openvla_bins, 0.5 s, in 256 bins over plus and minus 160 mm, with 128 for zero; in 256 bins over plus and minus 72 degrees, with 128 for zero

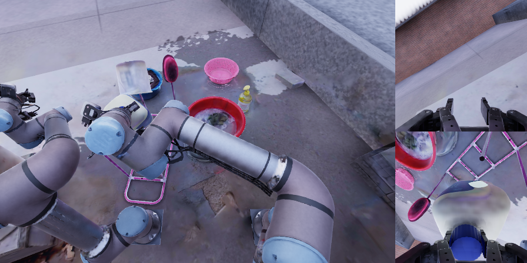R -270 -69 678, -25 -27 93, -79 61 -3, 45. L -853 -196 892, -44 -52 73, 83 7 55, 48. Camera 1215, -3 -54 -84

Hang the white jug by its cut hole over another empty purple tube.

144 152 130 118 134 128 16 128 128 128 128 128 128 139
